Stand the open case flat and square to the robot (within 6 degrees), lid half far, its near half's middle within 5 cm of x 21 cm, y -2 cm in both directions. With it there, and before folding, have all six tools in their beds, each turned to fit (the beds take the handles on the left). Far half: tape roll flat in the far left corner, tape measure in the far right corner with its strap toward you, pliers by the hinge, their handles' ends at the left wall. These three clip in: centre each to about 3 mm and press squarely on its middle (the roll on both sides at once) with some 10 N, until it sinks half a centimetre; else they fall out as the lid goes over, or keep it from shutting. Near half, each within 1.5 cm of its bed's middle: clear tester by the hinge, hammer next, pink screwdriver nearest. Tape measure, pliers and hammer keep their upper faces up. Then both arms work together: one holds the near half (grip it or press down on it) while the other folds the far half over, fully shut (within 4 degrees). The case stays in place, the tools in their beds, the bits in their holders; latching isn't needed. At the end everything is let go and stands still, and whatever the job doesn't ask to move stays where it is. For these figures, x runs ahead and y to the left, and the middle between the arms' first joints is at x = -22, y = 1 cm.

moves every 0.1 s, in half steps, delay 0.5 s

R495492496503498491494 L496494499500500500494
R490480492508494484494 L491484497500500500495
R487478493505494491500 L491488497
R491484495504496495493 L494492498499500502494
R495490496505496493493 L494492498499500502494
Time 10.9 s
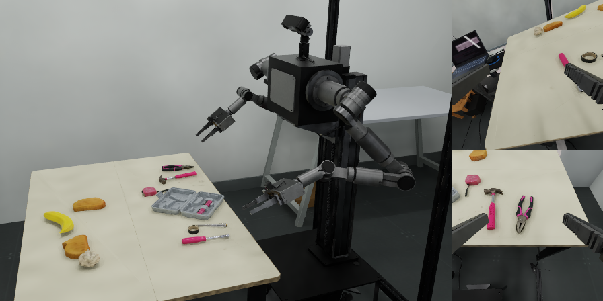C520 R468684791425561475468500595092e580665845 L518681596412535468479532593092e656666623

R493488495504498495500 L494492498e494500481
R495488496504498495500 L496492499e495498479
R494490498504498495500 L496492499
R494492498503498497500 L496494499
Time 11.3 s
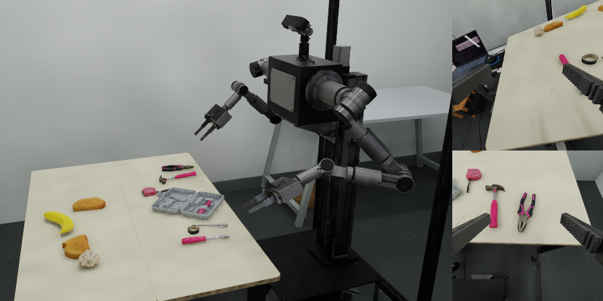C520 R467682790432569475465500594083e563672842 L517680595412535468479531593085e655667621

R496492499503498497500 L496494499
R498492499503498497500 L496494499
R493486495505496491495 L492488499500500500495
R490482492505494485495 L489482496500500500495
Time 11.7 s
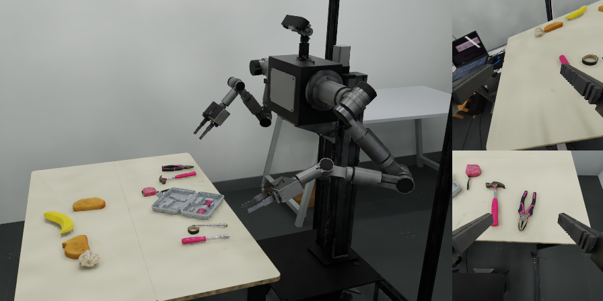C520 R466680789435572475464500593080e552675840 L516679595412535468479532593082e654667619

R491484497503496491500 L492486497
R496494501e477494505 L496494499
Le501496490
hold
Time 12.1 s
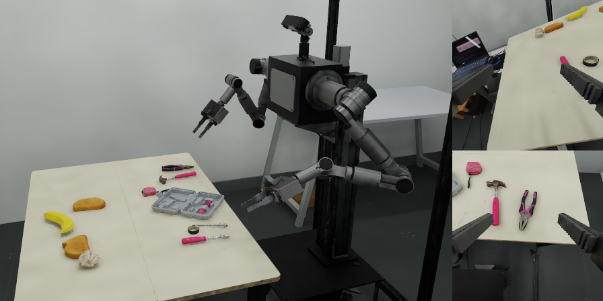C520 R465679789439575476463500593079e542676837 L516678595412535468479531593081e653667618

hold
hold
L493510502504498499500e490506503
L476540508515494495500e461526514
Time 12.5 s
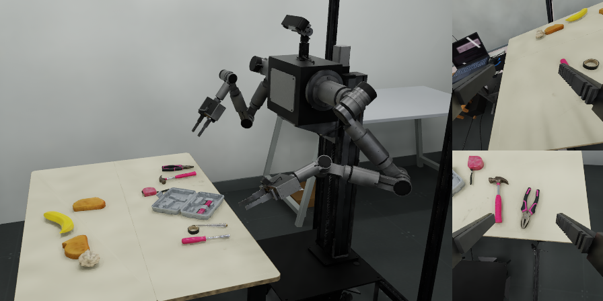C520 R464677788444579475461501592075e529675834 L515677594412535468479531593078e651668616

L452572527530490487500e419548530
L425588560540492483500e381560542
L402580601543498479500e352554547
L392554636542508479500e340540545
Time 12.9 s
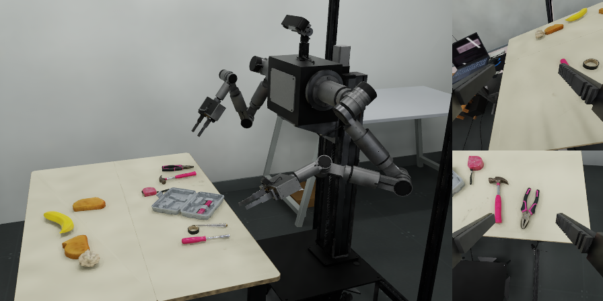C520 R464677788444579475461501592075e529675834 L514677594412535468479531593078e650668615

L397522650534518482500e347520541
L418498634524520487500e375506534
L450490586513514492500e420498520
L482492534506504496500e466498507
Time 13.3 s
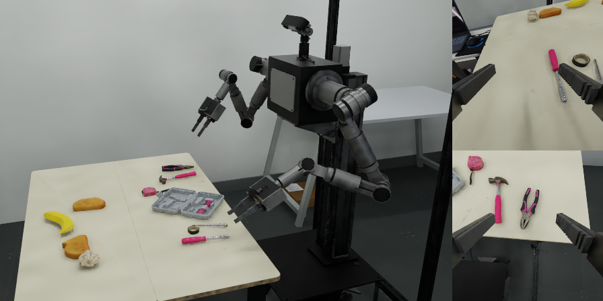C520 R464677788444579475460501592075e529675834 L500695607420555476476508597078e629677623

L496498505
hold
hold
hold
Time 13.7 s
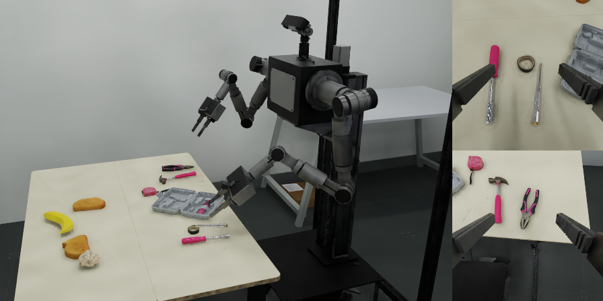C520 R464677788444579475460501592075e529675834 L485698632424565495487492599078e606681629

hold
L497504508500502500500e496500501
L487514525500506494500e479498505
L475528553503510486500e452494510
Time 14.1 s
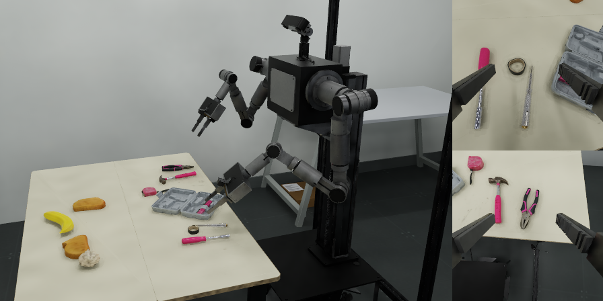C520 R464677788444579475460501592075e529675834 L483697634425566497488491599078e601681630

L464534576502516482500e431488514
L462536595502520477500e417480519
L462532605501524475500e403472523
L467524609497526473500e398462525
L474516608494528470500e394452528
L484506598492528469500e396442529
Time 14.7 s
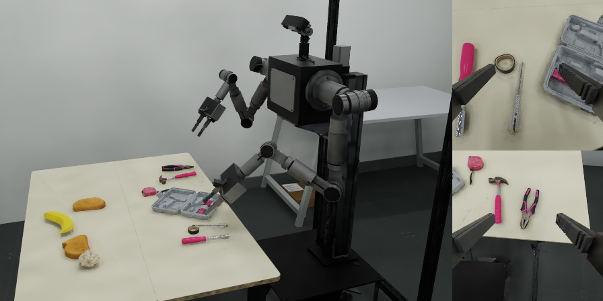C520 R464677788444579475460501592075e529675834 L480702642430571502493491599078e595680632

L493496585489526473500e407438528
L501490568487524476500e420438529
L505484551487520478500e431438526
L509484535488516481500e443444522
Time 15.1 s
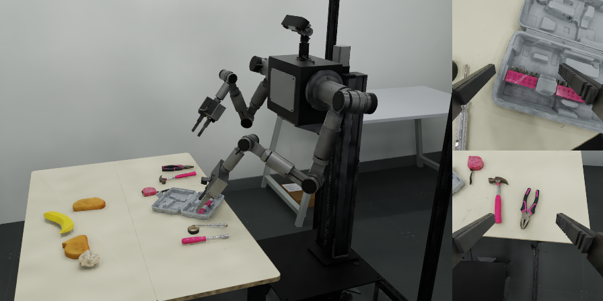C520 R464677788444579475460501592075e529675834 L473710664447584512509492599078e576674636

L506484524490512486500e460456517
L504490512493506491500e476474513
L501494504e492490506
hold
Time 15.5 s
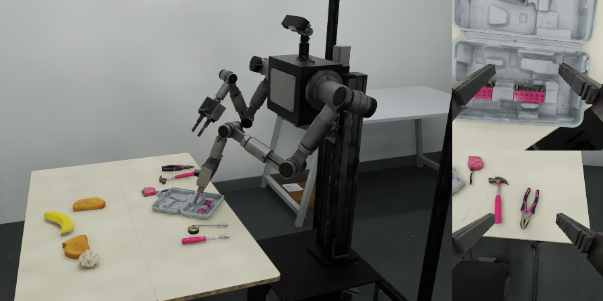C520 R464677788444579475460501592075e529675834 L473710680468594512526496597078e557662642

hold
hold
hold
L498520499e505508498
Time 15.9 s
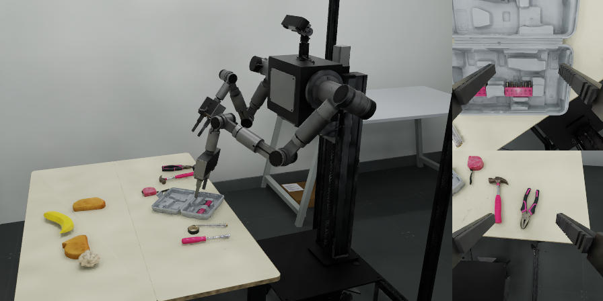C520 R464677788444579475460501592075e529675834 L474707685477597508533500595078e549654646

L498556499e515516495
L498562499499502502500e515518495
L501534498e510512495
L501508498
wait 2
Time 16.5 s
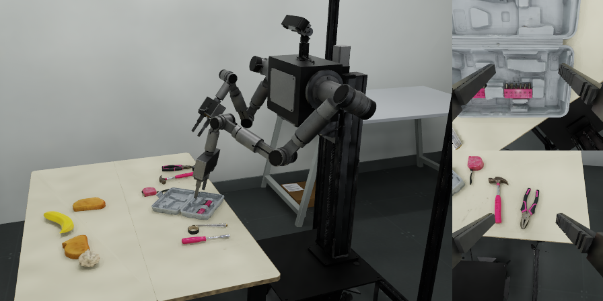C520 R464677788444579475460500592075e529675834 L474710685477597508533500595078e549654646

hold
L500500500500500500475
L500500500500500500475
L500500500500500500485
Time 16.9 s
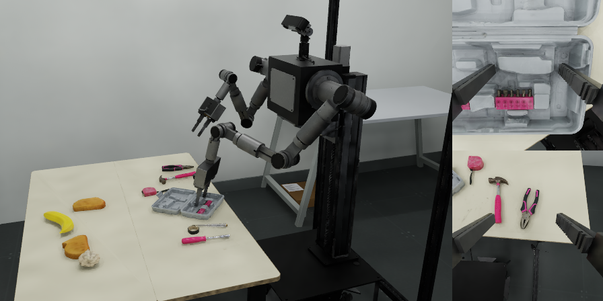C520 R464677788444579475460500592075e529675834 L474717685478597508533500594078e551656645

L500500500500500500488
L500500500500500500488
L500500500500500500488
L501496504501496498490
L502490507501490498490
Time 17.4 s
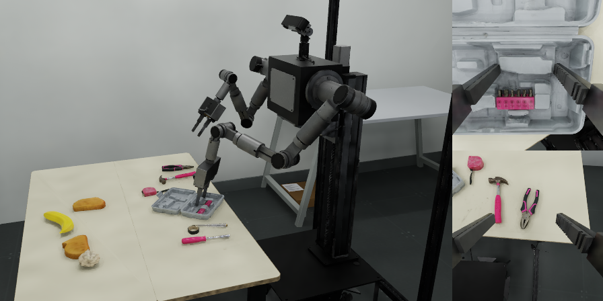C520 R464677788444579475460500592075e529675834 L474717685478597508533500594066e551656645

L502492511500486500490
L503500514500484500490
L503502516501480498490
L502500518501478498490
L501498520500474500490
L501498522500472500490
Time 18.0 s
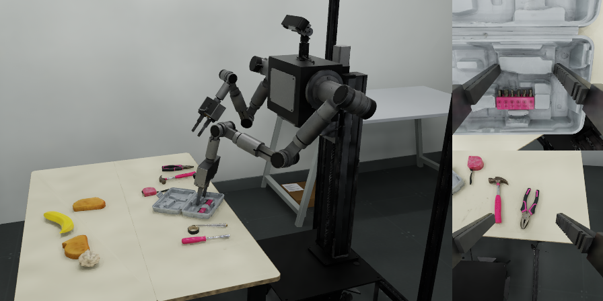C520 R464677788444579475460500592075e529675834 L475716685478597507529500596066e551655647

L502498524500470500490
L501498526500470500490
L502498524500472500490
L502498524499472502490
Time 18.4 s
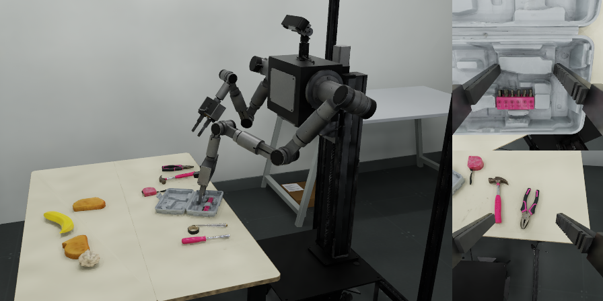C520 R464677788444579475460500592075e529675834 L475716689478597503514500599066e551655652

L501500522499474502490
L501498522499476502490e490480516
L500498513499486502490e489486502
Re502500501 Le490492492
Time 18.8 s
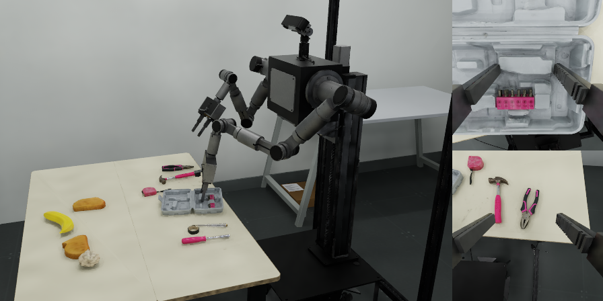C520 R464677788444579475460500592075e529675834 L476716693478598498491500600066e551652659

L499502504500492500490
Re502500501 L499502504500494500490e494492500
L499504508499492502490
Re502500501 L501504504499494502490e494492500
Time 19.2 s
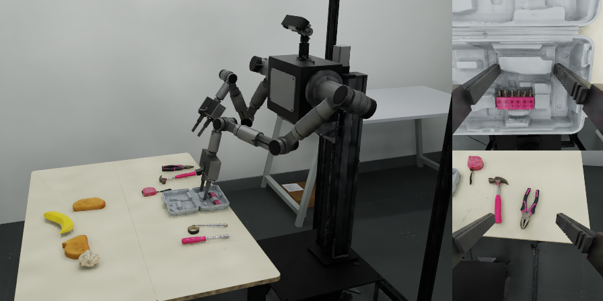C520 R464677788444579475460500592075e529675834 L476716698478597494473500596066e551649663

L501500504
L500500500500500500514
L498500499500498500512
L498500499500500500507
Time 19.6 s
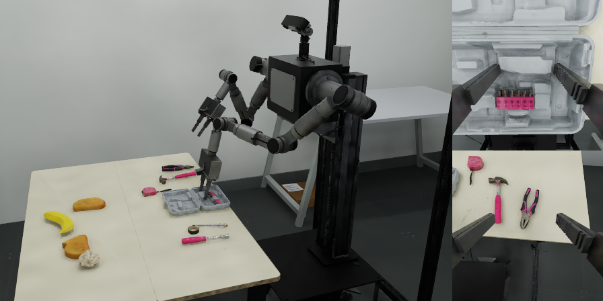C520 R464677788444579475460500592075e529675834 L476717698478597492468500595066e549648663

hold
hold
hold
L500488500
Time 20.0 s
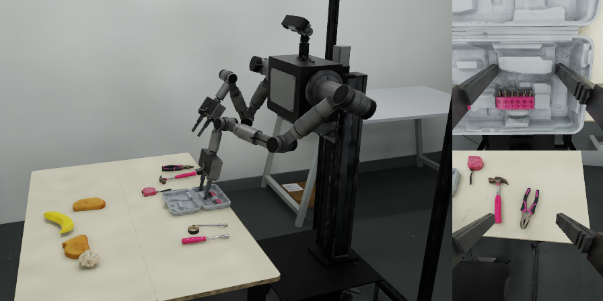C520 R464677788444579475460500592075e529675834 L476717699477597492466500594077e549647663

L500476500
L500480500
L500482500500500500493
L500480500500500500493
Re502500501 L500488500500500500481e496494499
L500492500500500500484
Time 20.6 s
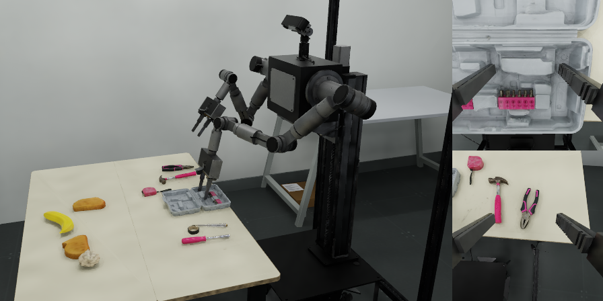C520 R464677788444579476460500592075e529675834 L476715699477597491466500594077e548647663

L500488500500500500492
L500492500
hold
hold
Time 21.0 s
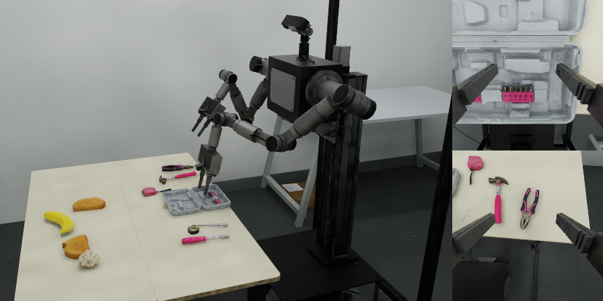C520 R464677788444579476460500592075e529675834 L476711699477597492466500594064e548646663

hold
L494502475500494500500e500504489
L479508403500478500500e500520460
L467510314500460500500e504536425
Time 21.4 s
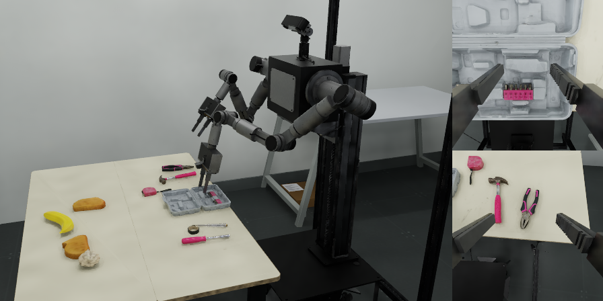C520 R464677788444579476460500592075e529675835 L476710699477597492466500594057e547646662

L470504247497446503500e512544402
L483490220494442506500e516540395
L502482246491448507500e518530409
L510482329494466506500e515518441
L507492432497486503500e506508477
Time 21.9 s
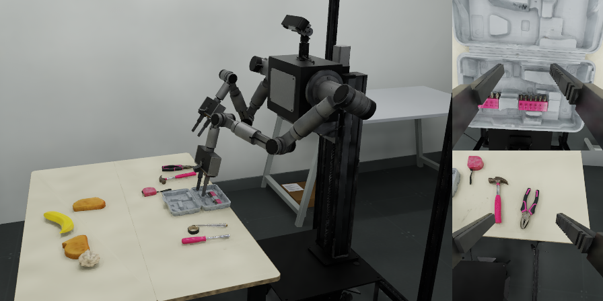C520 R464677788444579476460500592075e529675835 L473711685478597490456500590056e548648656

L502500488
hold
hold
hold
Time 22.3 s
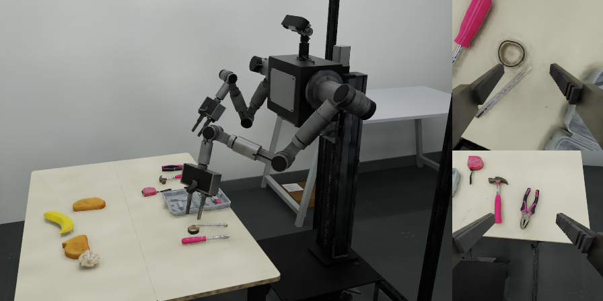C520 R464677788444579476460500592075e529675835 L470708630480595477424500565056e550655638

L500520500e504504499
L502560501e515516499
L506570502e519518500
L506538500e511510500
